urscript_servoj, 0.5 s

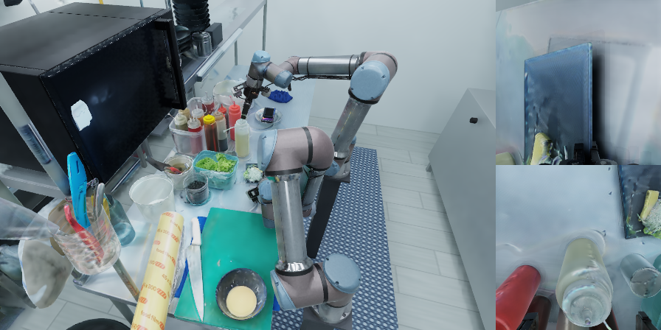R joints 70 -99 114 -118 -84 -24, 500 -363 265, 26 2 -96, -9 100 0, 87. L joints 25 -50 131 -221 -98 -83, 340 -153 18, 19 -74 -64, -17 62 -77, 7. Camera 174 803 1023, 19 -71 -68, -97 -26 0
servoj([1.2168, -1.7217, 1.9825, -2.0621, -1.4613, -0.4200]) # right
rq_move(2) # right
servoj([0.4348, -0.8643, 2.2880, -3.8536, -1.7129, -1.4501]) # left
rq_move(236) # left

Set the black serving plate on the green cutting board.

rq_move(0) # right
servoj([0.4351, -0.9159, 2.2966, -3.8106, -1.7131, -1.4499]) # left
rq_move(255) # left
